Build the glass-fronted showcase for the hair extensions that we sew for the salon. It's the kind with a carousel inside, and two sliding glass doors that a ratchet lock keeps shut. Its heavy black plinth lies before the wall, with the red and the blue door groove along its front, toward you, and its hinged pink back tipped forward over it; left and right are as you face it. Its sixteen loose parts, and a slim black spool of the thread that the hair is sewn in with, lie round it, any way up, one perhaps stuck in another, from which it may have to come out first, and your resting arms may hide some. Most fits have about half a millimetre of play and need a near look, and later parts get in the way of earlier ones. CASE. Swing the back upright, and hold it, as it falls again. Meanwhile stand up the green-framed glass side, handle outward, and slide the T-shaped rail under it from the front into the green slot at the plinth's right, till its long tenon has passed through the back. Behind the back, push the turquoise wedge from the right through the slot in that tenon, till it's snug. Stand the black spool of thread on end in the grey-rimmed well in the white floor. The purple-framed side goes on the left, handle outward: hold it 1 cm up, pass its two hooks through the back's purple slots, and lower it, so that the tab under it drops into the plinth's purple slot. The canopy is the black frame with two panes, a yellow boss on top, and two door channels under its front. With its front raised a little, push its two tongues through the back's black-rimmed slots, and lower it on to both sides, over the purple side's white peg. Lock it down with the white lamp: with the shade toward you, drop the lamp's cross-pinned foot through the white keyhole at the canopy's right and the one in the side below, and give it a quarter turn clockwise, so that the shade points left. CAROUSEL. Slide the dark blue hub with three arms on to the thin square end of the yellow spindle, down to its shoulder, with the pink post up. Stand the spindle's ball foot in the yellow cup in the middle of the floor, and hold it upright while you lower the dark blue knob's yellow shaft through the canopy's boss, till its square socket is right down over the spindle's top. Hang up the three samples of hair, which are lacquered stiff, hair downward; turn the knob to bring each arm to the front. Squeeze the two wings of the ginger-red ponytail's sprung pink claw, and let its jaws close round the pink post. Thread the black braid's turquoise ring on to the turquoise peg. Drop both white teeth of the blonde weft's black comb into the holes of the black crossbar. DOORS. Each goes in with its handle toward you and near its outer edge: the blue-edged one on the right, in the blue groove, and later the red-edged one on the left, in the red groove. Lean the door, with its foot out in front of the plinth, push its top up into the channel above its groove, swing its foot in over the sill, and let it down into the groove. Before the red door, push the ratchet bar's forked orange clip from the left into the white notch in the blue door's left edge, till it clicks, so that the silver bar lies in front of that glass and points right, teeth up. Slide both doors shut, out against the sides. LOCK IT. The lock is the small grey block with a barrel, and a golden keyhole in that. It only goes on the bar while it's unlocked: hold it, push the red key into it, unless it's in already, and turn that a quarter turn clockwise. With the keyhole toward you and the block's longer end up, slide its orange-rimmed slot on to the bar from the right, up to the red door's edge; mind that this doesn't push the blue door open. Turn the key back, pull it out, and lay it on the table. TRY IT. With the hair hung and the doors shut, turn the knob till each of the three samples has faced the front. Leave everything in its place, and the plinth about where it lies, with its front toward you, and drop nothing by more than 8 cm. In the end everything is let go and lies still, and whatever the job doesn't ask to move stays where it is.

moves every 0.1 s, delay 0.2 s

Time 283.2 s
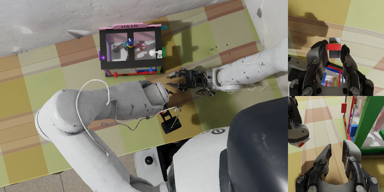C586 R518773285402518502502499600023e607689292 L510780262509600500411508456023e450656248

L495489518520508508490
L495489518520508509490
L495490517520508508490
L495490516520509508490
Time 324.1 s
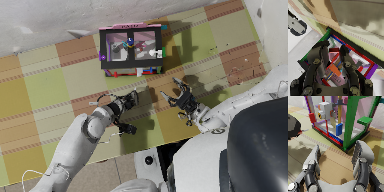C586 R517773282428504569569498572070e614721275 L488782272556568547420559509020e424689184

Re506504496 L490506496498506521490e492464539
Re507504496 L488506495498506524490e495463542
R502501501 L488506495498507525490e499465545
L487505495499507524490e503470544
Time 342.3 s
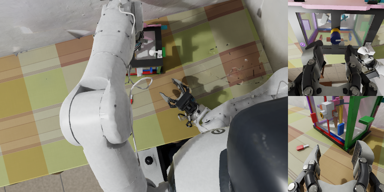C586 R516773281427504569569499573070e617723273 L481737316503599512600496508047e472624244

L494499476515506498508
L492500476515506499510
L492501475515506499507
L493501476515506499509
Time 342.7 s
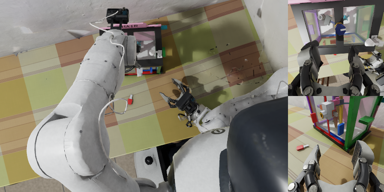C586 R516773281427504569569499573070e617723273 L479736308506594534600494497060e462617232

L493501475514505498506
L496501484508503499500e480503481
L496501486507502499500e481505483
L496499488510503499500
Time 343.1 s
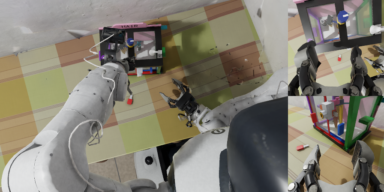C586 R516773281427504569569499573070e617723273 L476736301511586551599495488069e454616222

L495502484508503499500
L497502491505502499500
L497501493504501499500
L497500493505502499500
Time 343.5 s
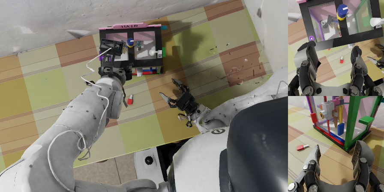C586 R516773281427504569569499573070e617723273 L475736297514579560598495483069e448617216

L497501492504501499500
L498501493504501499500
L498500494504501500500
L497501494504501500500
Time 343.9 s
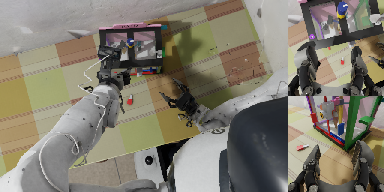C586 R516773281427504569569499573070e617723273 L474735295517574565598496480069e446618214

L498501494504502500500
L498501495
L499501498
hold
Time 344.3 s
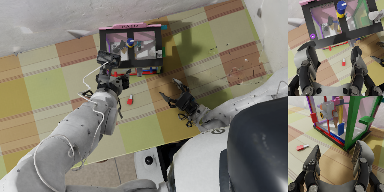C586 R516773281427504569569499573070e617723273 L473735293518571568597497478069e445619213

hold
hold
hold
hold
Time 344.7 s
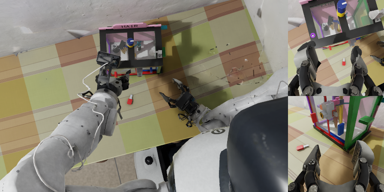C586 R516773281427504569569499573070e617723273 L473735293518571568597497478069e444619213

hold
hold
hold
hold
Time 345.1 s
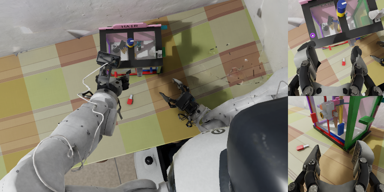C586 R516773281427504569569499573070e617723273 L473735293518571568597497478069e444619213

hold
hold
hold
hold
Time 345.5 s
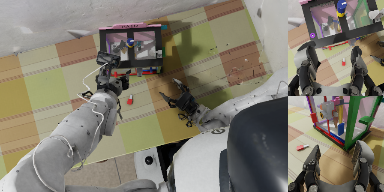C586 R516773281427504569569499573070e617723273 L473735293518571568597497478069e444619213

done
